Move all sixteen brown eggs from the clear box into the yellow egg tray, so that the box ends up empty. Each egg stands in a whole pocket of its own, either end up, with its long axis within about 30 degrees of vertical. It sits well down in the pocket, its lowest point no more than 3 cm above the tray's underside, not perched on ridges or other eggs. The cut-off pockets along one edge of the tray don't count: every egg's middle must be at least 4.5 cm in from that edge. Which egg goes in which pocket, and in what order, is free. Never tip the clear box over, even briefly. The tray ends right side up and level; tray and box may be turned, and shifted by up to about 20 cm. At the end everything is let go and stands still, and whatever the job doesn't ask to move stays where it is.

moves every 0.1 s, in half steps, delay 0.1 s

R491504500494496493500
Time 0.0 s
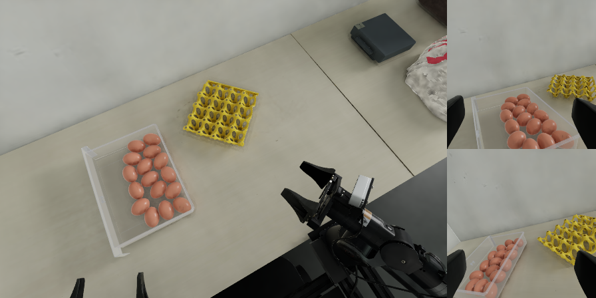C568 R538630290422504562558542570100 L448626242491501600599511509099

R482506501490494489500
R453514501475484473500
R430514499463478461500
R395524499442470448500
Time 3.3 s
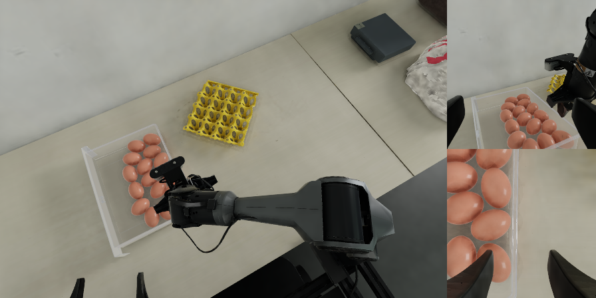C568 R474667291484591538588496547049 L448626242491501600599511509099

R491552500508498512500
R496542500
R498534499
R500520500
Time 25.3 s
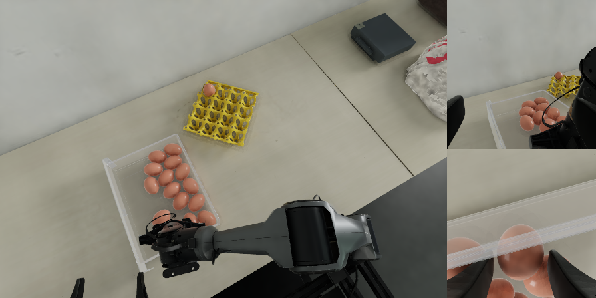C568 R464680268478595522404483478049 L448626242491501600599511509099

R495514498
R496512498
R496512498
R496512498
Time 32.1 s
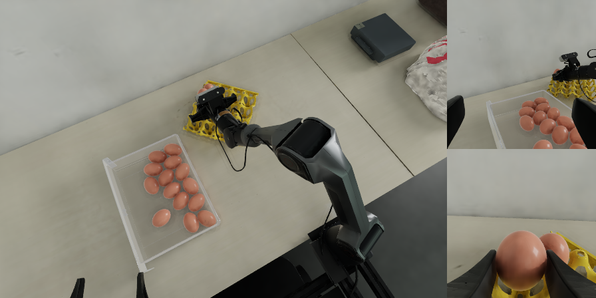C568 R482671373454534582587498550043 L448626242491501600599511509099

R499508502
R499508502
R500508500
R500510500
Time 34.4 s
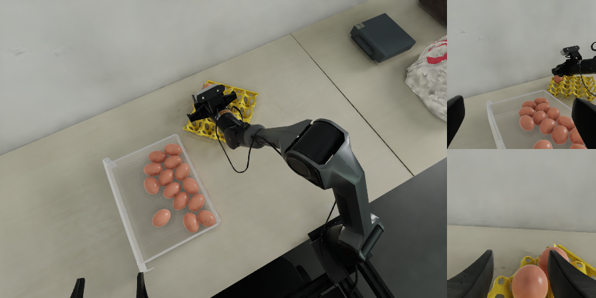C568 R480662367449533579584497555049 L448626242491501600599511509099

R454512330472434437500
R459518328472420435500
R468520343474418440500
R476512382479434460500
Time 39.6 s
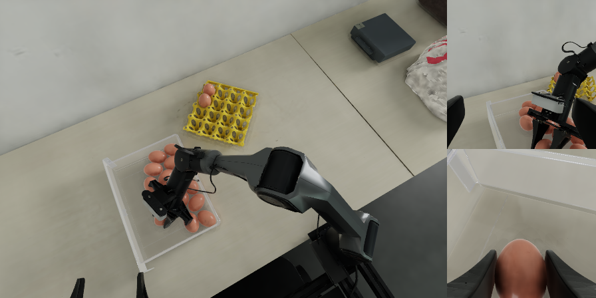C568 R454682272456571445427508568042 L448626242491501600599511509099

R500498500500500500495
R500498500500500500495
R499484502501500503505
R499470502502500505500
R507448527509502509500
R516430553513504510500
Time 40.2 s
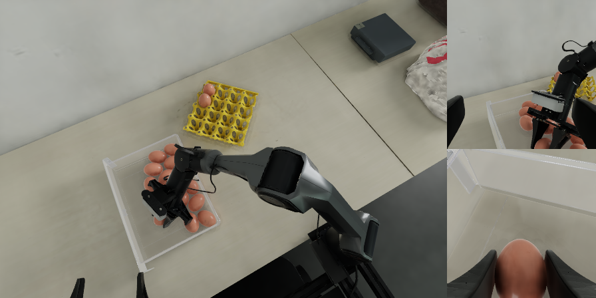C568 R454681273455571446427507568042 L448626242491501600599511509099

R530436599535496505500
R546450632554488498500
R554464652582472484500
R558468658598462472500
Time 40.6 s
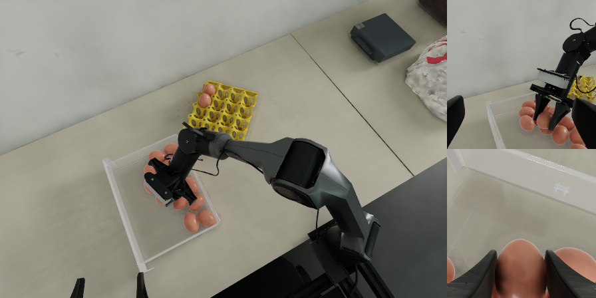C568 R458672290454580461425489565042 L448626242491501600599511509099

R558470658610458460500
R560470659614460451500
R560470659614466442500
R557470660612472436500
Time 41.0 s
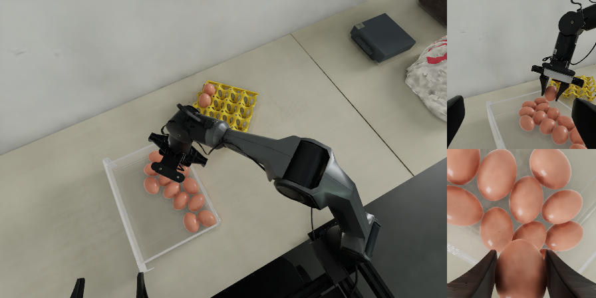C568 R466667317477597507409475532042 L448626242491501600599511509099

R557474662600482438500
R558476664593492441500
R551476646569502459500
R545474630548510476500
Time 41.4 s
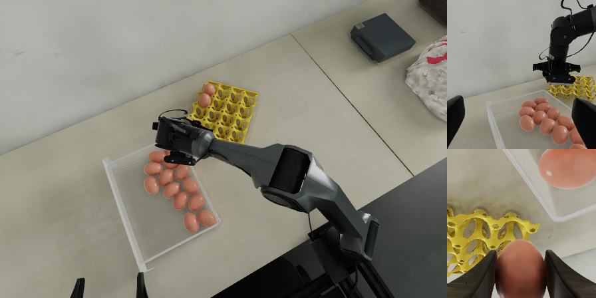C568 R474663343502582557401496510042 L448626242491501600599511509099

R534476594528512491500
R529480568516514498500
R517486536511510500500
R510490518507506499500
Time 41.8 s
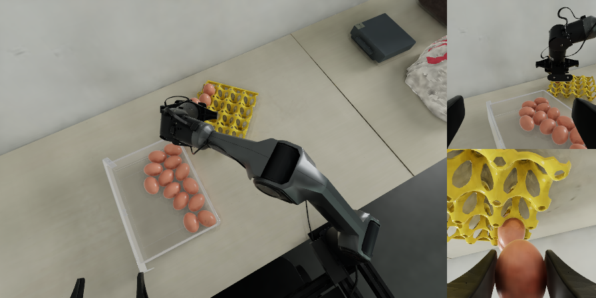C568 R478661358509573568401500514042 L448626242491501600599511509099

R506492507505504498500
R506492505
R506492505
R506492505
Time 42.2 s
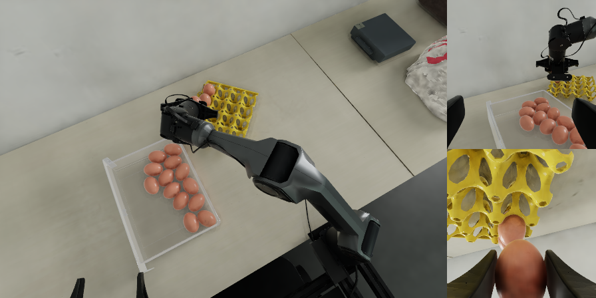C568 R478661359510572569401500515042 L448626242491501600599511509099

R505492504
R504496502
hold
hold
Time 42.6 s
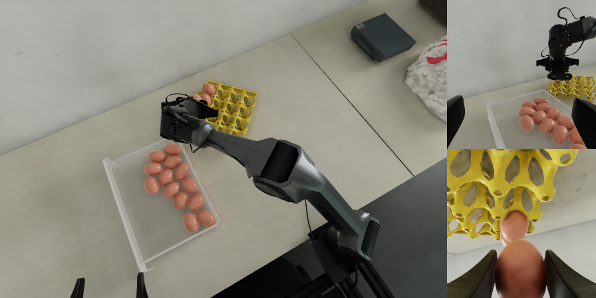C568 R479660359511571570401500516042 L448626242491501600599511509099

hold
hold
R501516507497496501500
R503530517496494500500
R503554523493492501500
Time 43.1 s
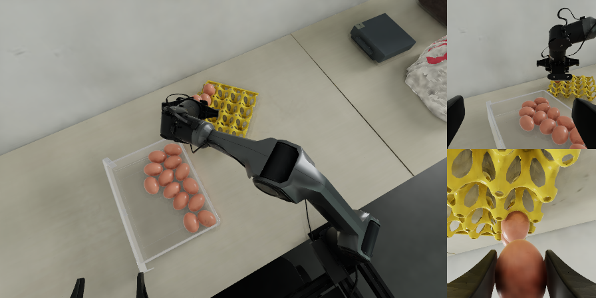C568 R480661359512571570401500516042 L448626242491501600599511509099

R502574525492490503500
R500572515493492501500
R498560505495494502500
R496534500
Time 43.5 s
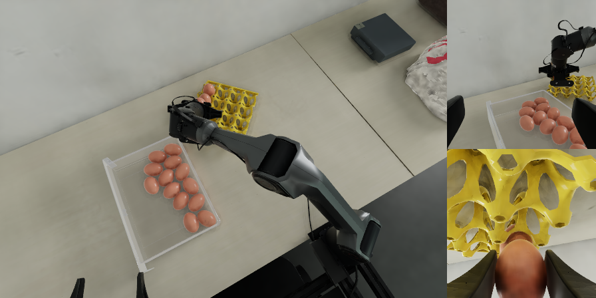C568 R481671363510573568401501513042 L448626242491501600599511509099

R493514501
R494504504
R497504503
R497504503
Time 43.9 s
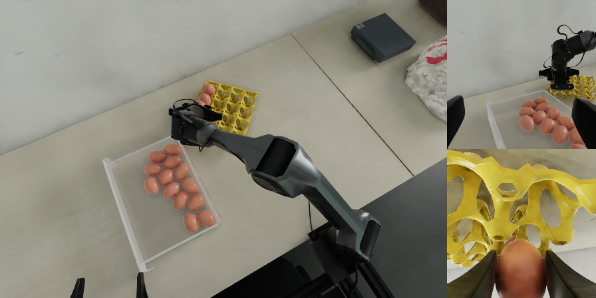C568 R481673362509574567401501512042 L448626242491501600599511509099

R497504503
R497502503
hold
hold
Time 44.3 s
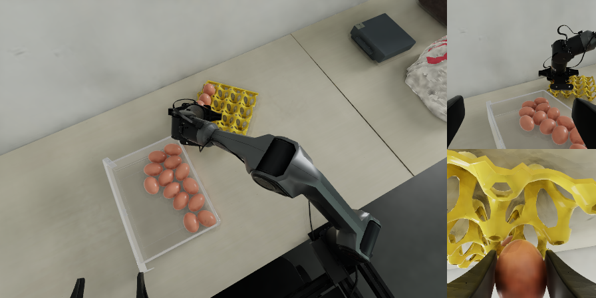C568 R480674363508574567401500512042 L448626242491501600599511509099

hold
hold
hold
R500500500500500500514
R500500500500500500506
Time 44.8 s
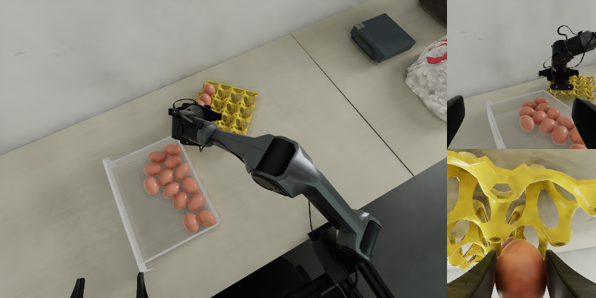C568 R481674363508574567401500512045 L448626242491501600599511509099

hold
hold
hold
hold
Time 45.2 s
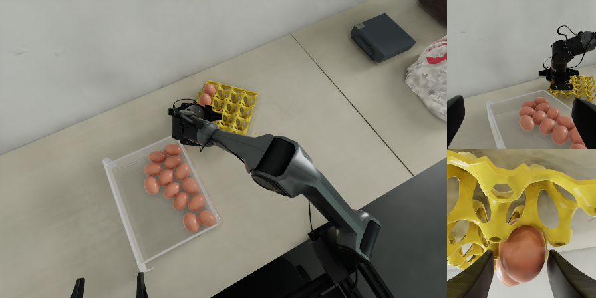C568 R481674363508574567401500512049 L448626242491501600599511509099

hold
R500484500
R500468500
R498448471
R499430440496498500500
R498442387490490498500
R492466343485482495500
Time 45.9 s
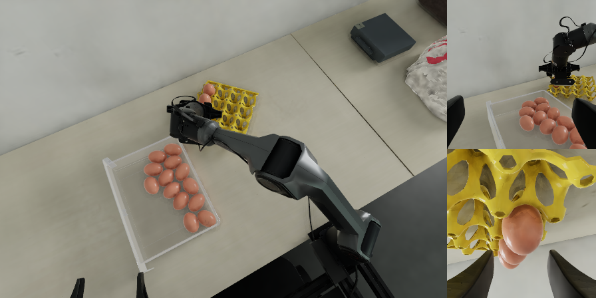C568 R480666359507574567401499511049 L448626242491501600599511509099

R490490318478470495500
R490500313474464495500
R489502315470460498500
R486500318469456497500
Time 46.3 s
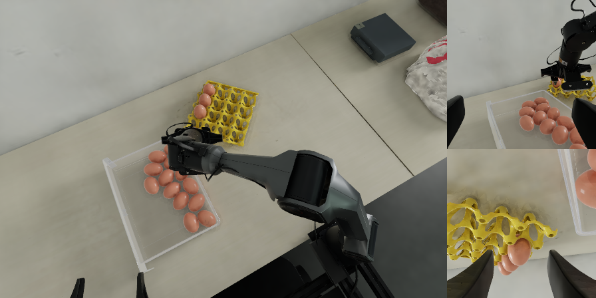C568 R479663331499581559400503494049 L448626242491501600599511509099

R486502316467454496500
R489506315468452494500
R492508314471458496500
R494508315474462495500
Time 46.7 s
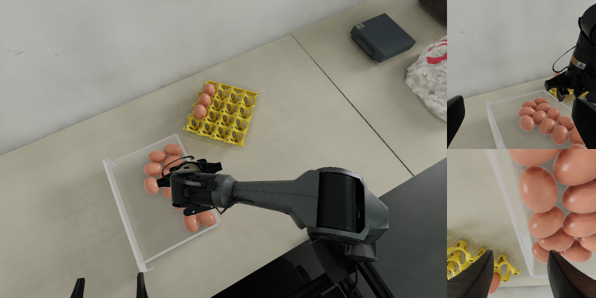C568 R477663302489590543405502470049 L448626242491501600599511509099

R494506333480472495500
R497506352486482496500
R502504393492490499500
R510502425495498498500
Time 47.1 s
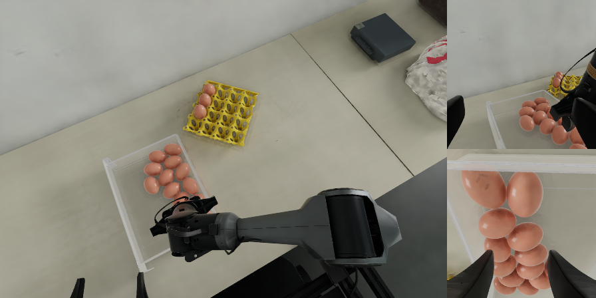C568 R474664276483593532411499454049 L448626242491501600599511509099

R512502459
R513502482
R511502490
R510502492
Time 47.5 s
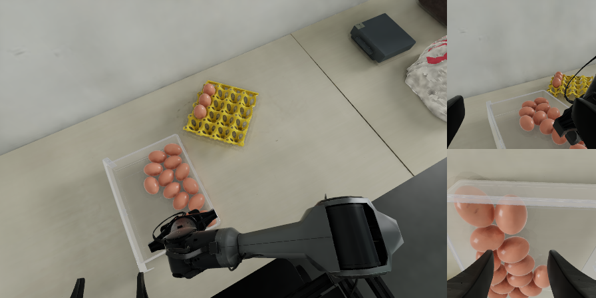C568 R474664270482593531412498453049 L448626242491501600599511509099

R510502492
R510500492
R510500493
R507500494
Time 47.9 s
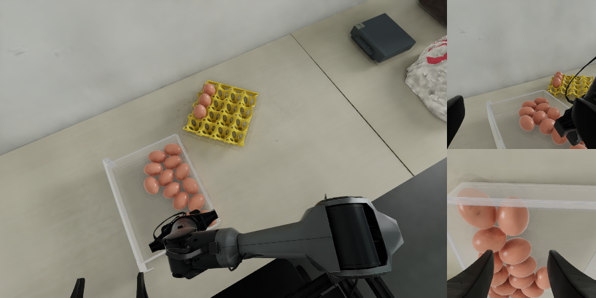C568 R475664270483594530411499454049 L448626242491501600599511509099

R503500497
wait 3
R498514504499502497500
R494530508498504495500
R491560516496508485500
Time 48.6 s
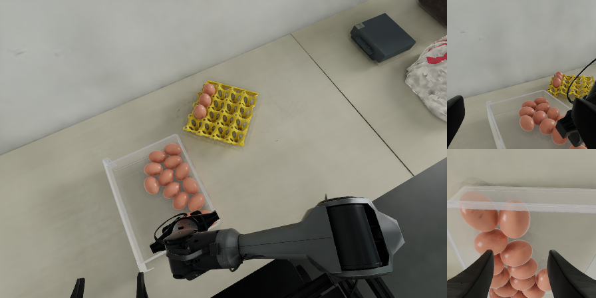C568 R475665269484594530411500454049 L448626242491501600599511509099

R487586523493512477500
R490586522493510481500
R495578515496506489500
R496554509
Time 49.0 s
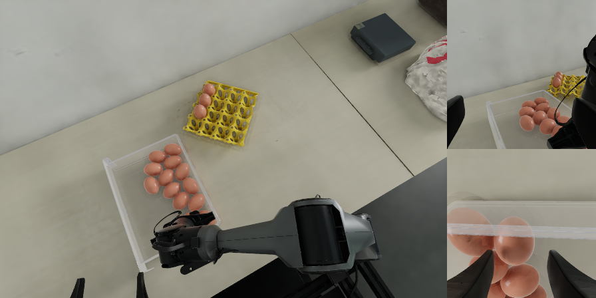C568 R475677271496596527409508459049 L448626242491501600599511509099

R491540505
R493526506
R495518506
R496512509
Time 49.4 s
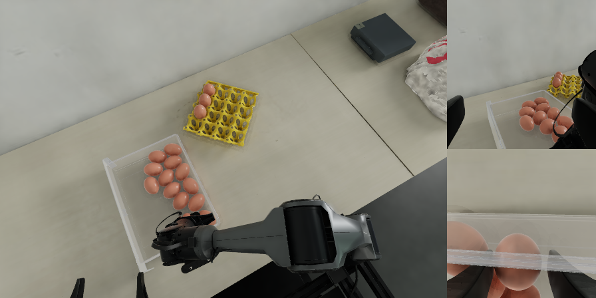C568 R475682271496596527409508459049 L448626242491501600599511509099

R496510509
R496510509
R497508507
R498504505
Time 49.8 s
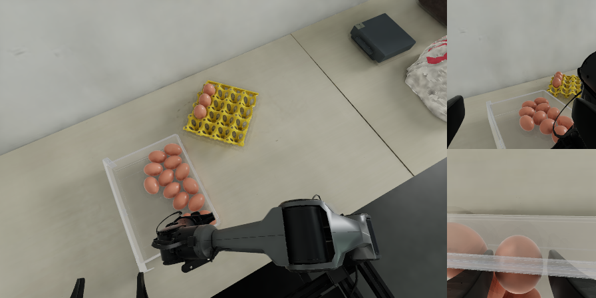C568 R475683271497596526409508460049 L448626242491501600599511509099

R498502504
hold
hold
hold
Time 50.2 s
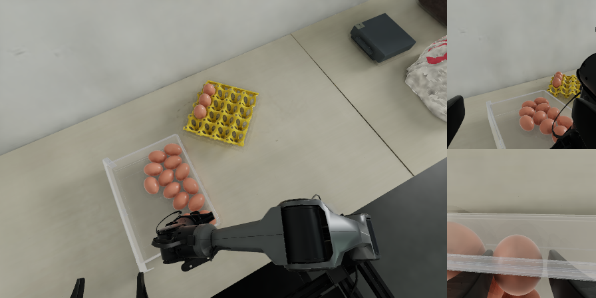C568 R474683272496596527409508459049 L448626242491501600599511509099

hold
R500500500500500500488
R500500500500500500488
R500500500500500500494
R500500500500500500494
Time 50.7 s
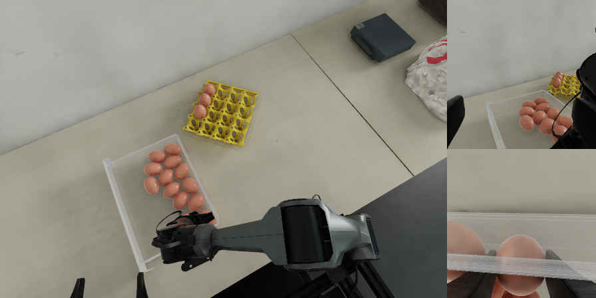C568 R474683272496596527409508459043 L448626242491501600599511509099

R500500500500500500494
R500486500499500502504
R500472500500500504500
R506442520498508514500
R512416541496518523500
R521416584487548538500
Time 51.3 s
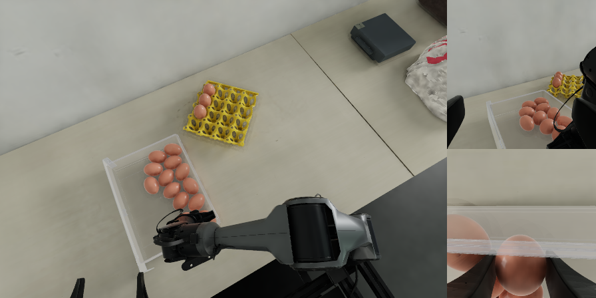C568 R475679274494596527408505461043 L448626242491501600599511509099

R531428617478574549500
R533448622468594560500
R531458615463602567500
R524464603463606571500
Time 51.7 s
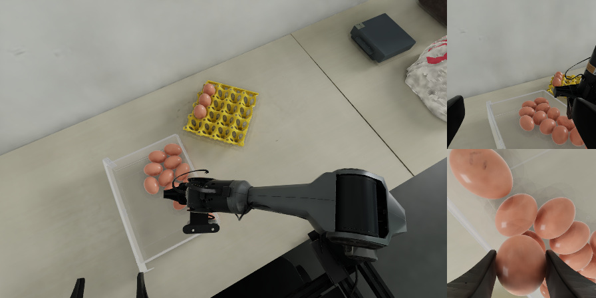C568 R481669293479595523402478502043 L448626242491501600599511509099

R517466598464606576500
R517466600465606577500
R517464604469608578500
R519464609470608581500
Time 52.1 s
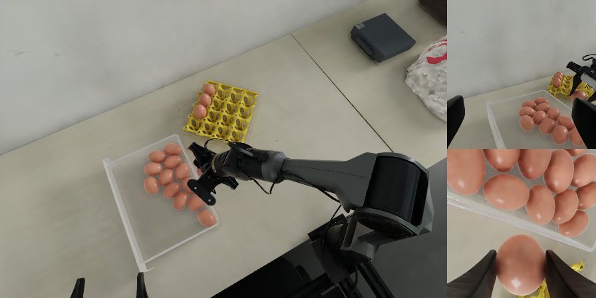C568 R487666310458587525437452561043 L448626242491501600599511509099

R522464613471608584500
R522464611477598580500
R514466581483570562500
R516468586481568566500
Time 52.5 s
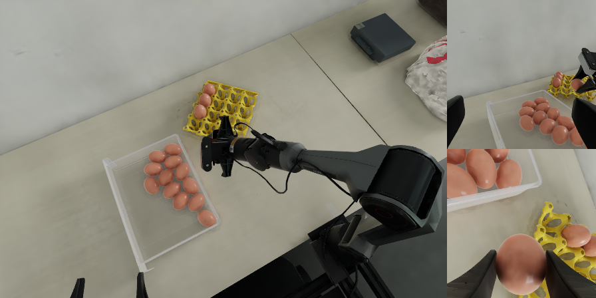C568 R491664327445572543503450587043 L448626242491501600599511509099

R522476602480574579500
R532478624479586589500
R539476643486586590500
R545472654494582585500
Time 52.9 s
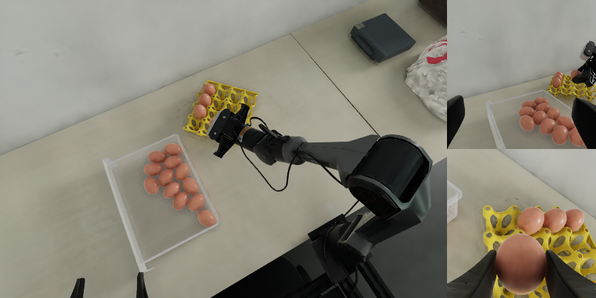C568 R495662344443555561556471578043 L448626242491501600599511509099

R542474644502564564500
R536474630507548547500
R525482595509530528500
R515488564508518517500
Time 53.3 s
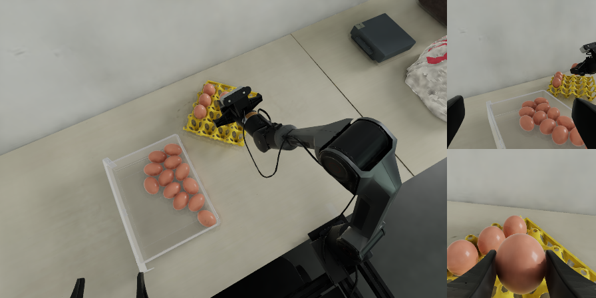C568 R501662366454539579585495552043 L448626242491501600599511509099

R506488536507510510500
R503486519504506506500
R500482511504504506500
R500480511504504506500
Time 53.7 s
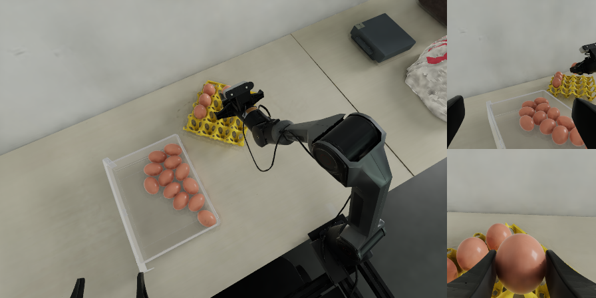C568 R503663371456537582588497548043 L448626242491501600599511509099

R500480511504504506500
R499482508505504504500
R499486506505502504500
R498488504
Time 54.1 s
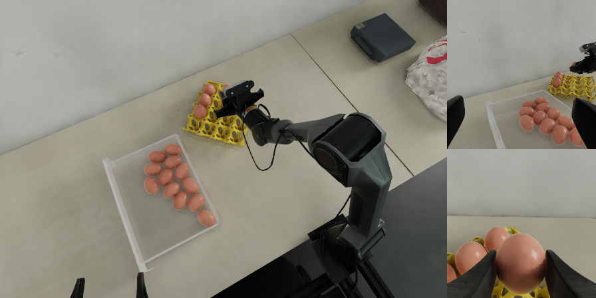C568 R503662372457536583588499547043 L448626242491501600599511509099

R497492501
R497496501
hold
hold
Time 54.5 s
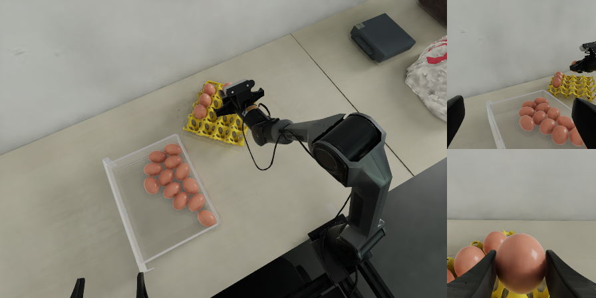C568 R503661372457534584589499546043 L448626242491501600599511509099

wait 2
R494504508
R489508519
R477524542
R467540558
R473558545
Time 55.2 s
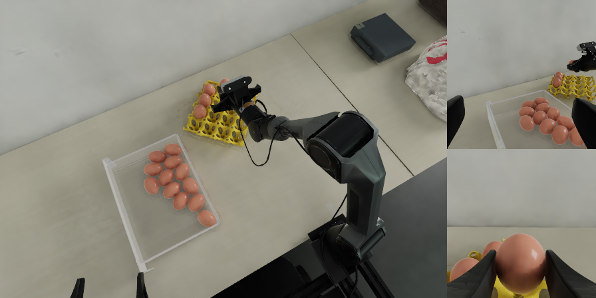C568 R500661377457532584589499546043 L448626242491501600599511509099

R485570524495500496500
R497562507495500496500
R499546502
R500522500
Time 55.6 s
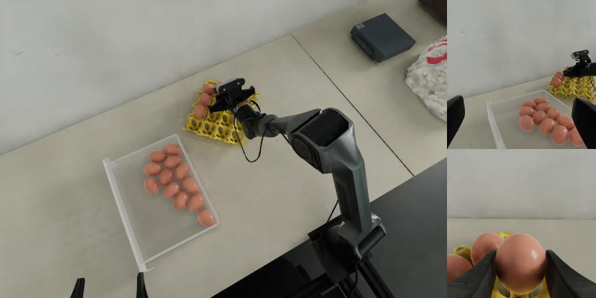C568 R497672381457534584589499546043 L448626242491501600599511509099

R499506502
hold
hold
hold
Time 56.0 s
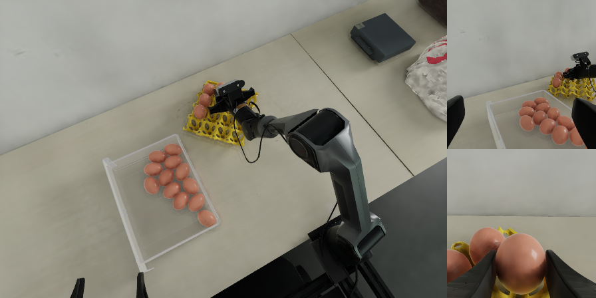C568 R497673382457534584589499546043 L448626242491501600599511509099

hold
hold
R500502500500500500514
R500502500500500500506
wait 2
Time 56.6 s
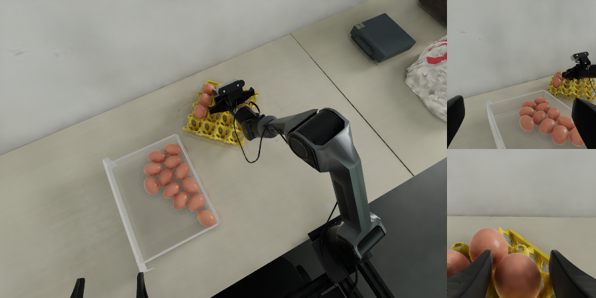C568 R497673382457534584589499546050 L448626242491501600599511509099

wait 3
R500486500501500503500
R500470500
R495450472501496503500
R491434441498490504500
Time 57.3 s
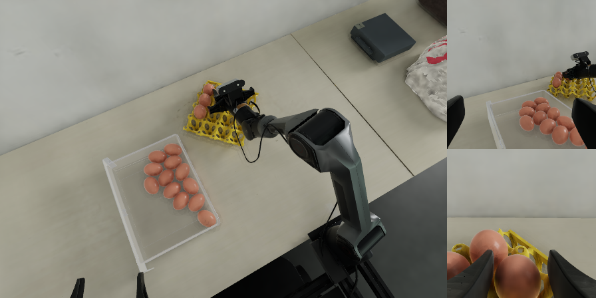C568 R497671382457533584589499546049 L448626242491501600599511509099

R482454389479482497500
R472482349461474493500
R466506322440470486500
R469516315429472481500
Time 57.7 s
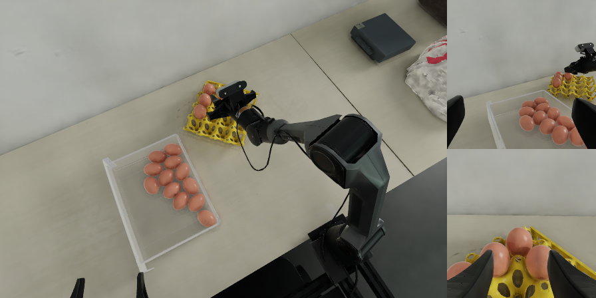C568 R495662365450542576585505553049 L448626242491501600599511509099

R475520313425474473500
R479522313423476465500
R483524310427478454500
R484520313430482446500
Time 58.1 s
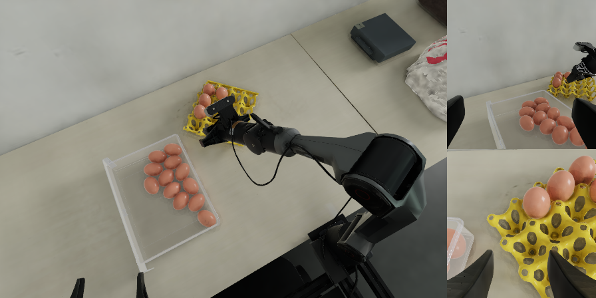C568 R490664336449574544578517561049 L448626242491501600599511509099

R487516314444482435500
R492516314454482427500
R495520318469478427500
R500524320480476427500
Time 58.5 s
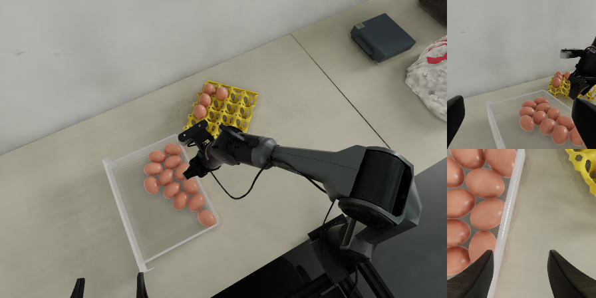C568 R485665306475596514575511565049 L448626242491501600599511509099

R502522341490472445500
R504518359497472459500
R506512400500478476500
R507508431500484485500
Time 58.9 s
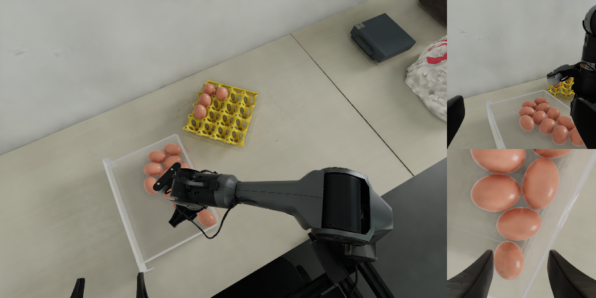C568 R483668280500600506564495577049 L448626242491501600599511509099

R509504465500492489500
R510502483500496491500
R512502492499498493500
R512502492499498493500
